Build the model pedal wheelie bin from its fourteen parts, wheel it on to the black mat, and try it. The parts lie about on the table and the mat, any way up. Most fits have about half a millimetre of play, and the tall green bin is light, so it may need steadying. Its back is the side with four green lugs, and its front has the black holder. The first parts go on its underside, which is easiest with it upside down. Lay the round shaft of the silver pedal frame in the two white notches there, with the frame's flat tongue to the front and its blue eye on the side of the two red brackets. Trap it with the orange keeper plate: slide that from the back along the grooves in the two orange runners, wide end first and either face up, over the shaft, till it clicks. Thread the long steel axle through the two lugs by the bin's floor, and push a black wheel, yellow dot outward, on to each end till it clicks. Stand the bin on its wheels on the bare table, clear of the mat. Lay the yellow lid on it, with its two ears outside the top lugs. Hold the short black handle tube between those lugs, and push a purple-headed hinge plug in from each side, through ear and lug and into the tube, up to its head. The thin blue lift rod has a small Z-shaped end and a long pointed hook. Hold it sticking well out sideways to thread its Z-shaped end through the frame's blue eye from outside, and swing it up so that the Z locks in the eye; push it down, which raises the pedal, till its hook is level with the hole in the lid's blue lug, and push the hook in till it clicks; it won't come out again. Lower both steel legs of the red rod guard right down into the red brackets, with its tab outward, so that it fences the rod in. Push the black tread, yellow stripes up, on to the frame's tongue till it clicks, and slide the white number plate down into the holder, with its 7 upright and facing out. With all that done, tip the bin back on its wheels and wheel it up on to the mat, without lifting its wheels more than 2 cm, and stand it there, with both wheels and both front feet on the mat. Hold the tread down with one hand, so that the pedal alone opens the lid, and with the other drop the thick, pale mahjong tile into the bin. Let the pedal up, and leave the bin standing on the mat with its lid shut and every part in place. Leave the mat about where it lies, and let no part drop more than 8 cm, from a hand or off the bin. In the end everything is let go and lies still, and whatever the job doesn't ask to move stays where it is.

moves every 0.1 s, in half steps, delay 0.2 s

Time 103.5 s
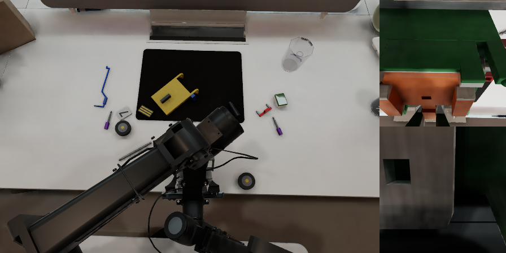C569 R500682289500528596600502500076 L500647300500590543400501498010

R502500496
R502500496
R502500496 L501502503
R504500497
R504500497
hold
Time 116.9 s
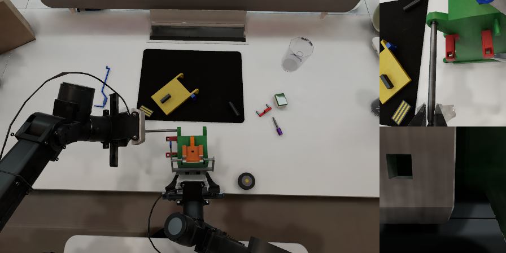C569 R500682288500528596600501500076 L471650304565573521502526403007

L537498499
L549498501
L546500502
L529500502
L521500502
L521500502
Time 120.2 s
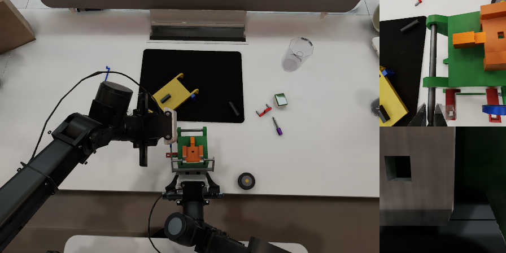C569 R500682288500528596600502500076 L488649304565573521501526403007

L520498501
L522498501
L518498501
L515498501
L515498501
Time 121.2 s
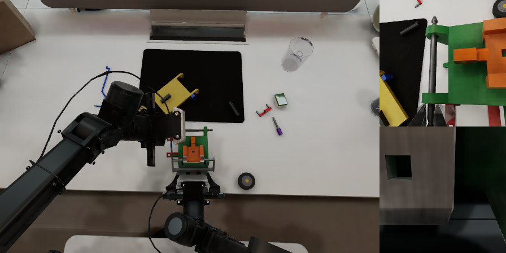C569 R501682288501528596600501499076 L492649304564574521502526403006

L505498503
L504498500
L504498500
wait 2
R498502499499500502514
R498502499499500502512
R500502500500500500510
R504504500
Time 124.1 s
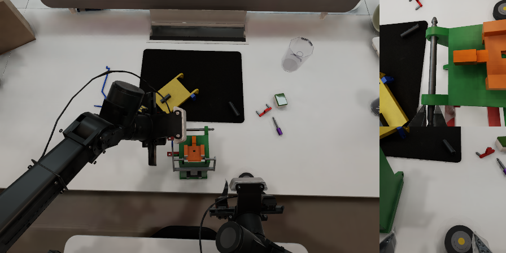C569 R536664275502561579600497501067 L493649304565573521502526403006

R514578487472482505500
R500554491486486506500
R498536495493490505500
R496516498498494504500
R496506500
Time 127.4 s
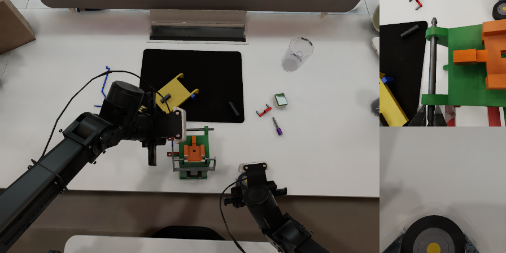C569 R541688278491578562599501512050 L493649304565573521502526403007

R492438511503516545490
R484450521503518558490
R474450531504516565490
R466448543507512567490
R462446550509510568490
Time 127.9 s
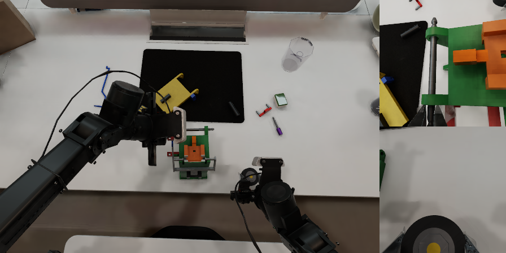C569 R539675282474572565595533501050 L493649304565573521502526403007

R463444557511506569490
R463442560511504572490
R466440563511500572490
R468436564512496570490
R469436558511492569490
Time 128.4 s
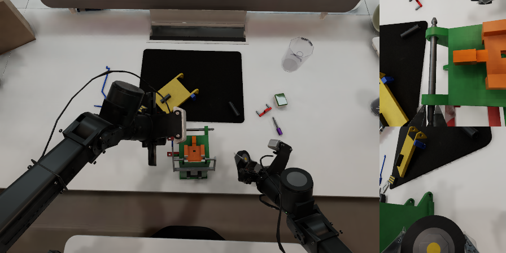C569 R533665294448549570566575496050 L493649304565573521502526403007

R471434555511490569490
R471434546506486569490
R471436537505484566490
R467438523502484556490
R466442513500486547490
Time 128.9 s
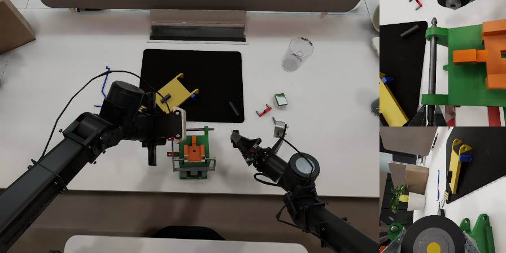C569 R528656306428516567520598498050 L493649304565573521502526403007

R462456507500492530490
R462472503500496516490
R478482504502500508490
R494486506504502505490
R500486504
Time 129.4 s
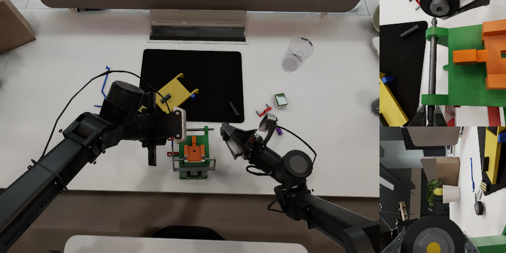C569 R520650307422502562499600495050 L493649304565573521502526403007

R499486502
R499488502
R499488502
R499490502
R499494502
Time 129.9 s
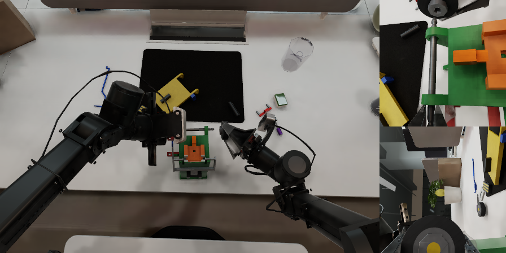C569 R520649307422501563498600496050 L493649304565573521502526403007

hold
hold
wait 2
R494500499501498498490
R488500498501494498490
R485500499499494497490
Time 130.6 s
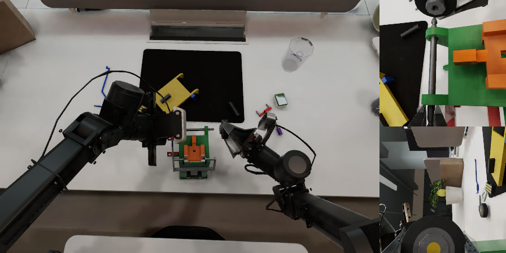C569 R520648308422500563498600497050 L493649304565573521502526403007

R484504500497494496490
R491506500497498496490
R497504501
R499504502
R496502500
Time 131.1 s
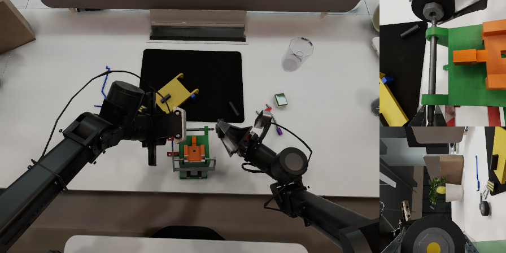C569 R517647308421501561499600497050 L493649304565573521502526403007

R494502499
R494504499
R496504500
R496504500
R493504501
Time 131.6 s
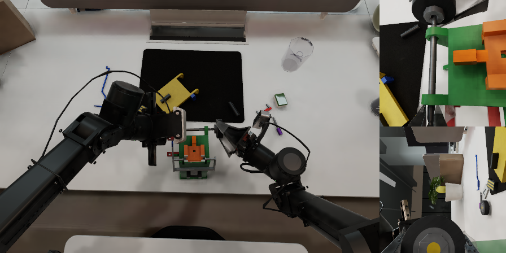C569 R516647308421501561499600497050 L493649304565573521502526403007

R488504501
R491504500
R496502500
hold
hold
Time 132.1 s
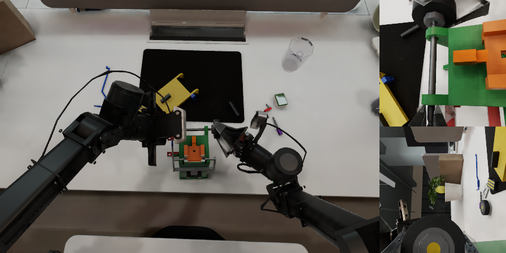C569 R515648308421501561499600497050 L493649304565573521502526403007

R493502501
R487500500499500502490
R488500501
R491500500
R488500501 L502498501
R488500501 L504498500
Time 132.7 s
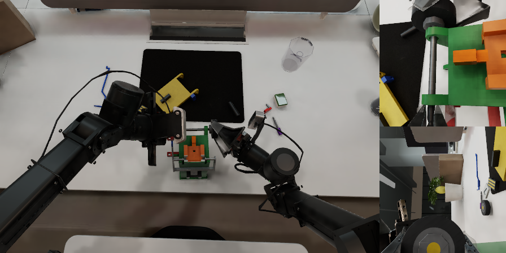C569 R513648308421501561499600497050 L493649304565573521502526403007

R493500501 L504498500
R494500499 L507500499
R492500498 L507498499
R494500499 L508498498
R495500497 L508498498
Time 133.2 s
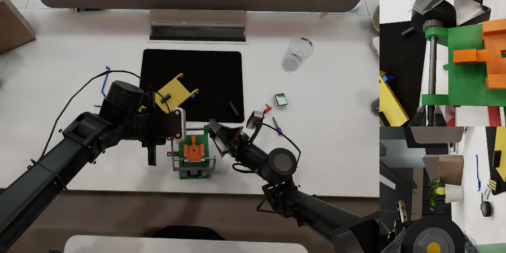C569 R512648308422501562499600497050 L493649304564574522502526404007

R496500495 L506500497
R500500496500494500490 L503500495
R500500496 L502500496
R501500494
R500500496
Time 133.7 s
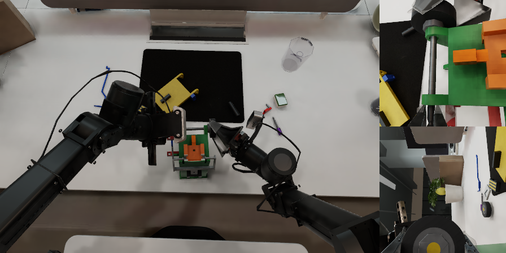C569 R512648308421501562499600497050 L493649304564574522502526404007

hold
hold
hold
hold
hold
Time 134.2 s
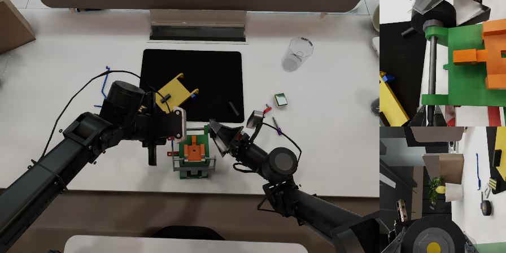C569 R512648308421501561499600497050 L493649304564574522502526404007

hold
L499498497501502498514
L499498497501502498506
hold
hold
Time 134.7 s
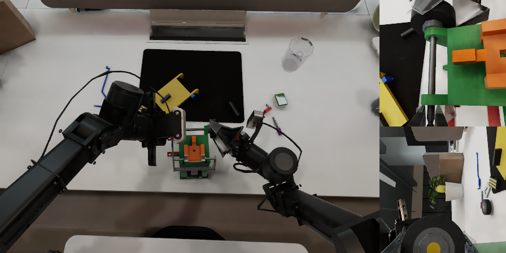C569 R512648308421501561499600497050 L493649304565573520502526403015

hold
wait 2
L485484499
L470468493
L451460494499496506500
L435468504498490517500
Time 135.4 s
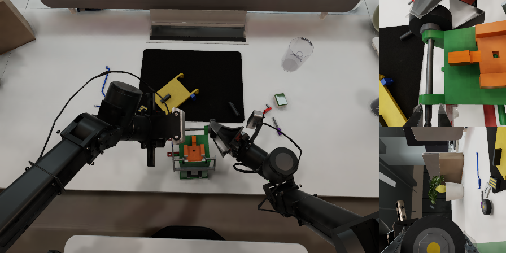C569 R512648308420501561499600497050 L492646302568571519500526404012

L414502517495486538500
L395530530493484555500
L388568540494490570540
L393592538493498576540
L401600536495508577540
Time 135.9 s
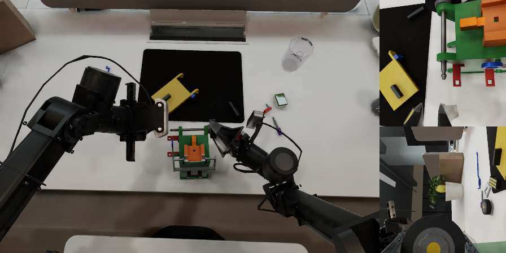C569 R512648308420501561499600497050 L477644307548585522499525403025

L404598535494512574523
L407596534495516572511
L410594533494520571500
L419582529491520563500
L428572525490518556500
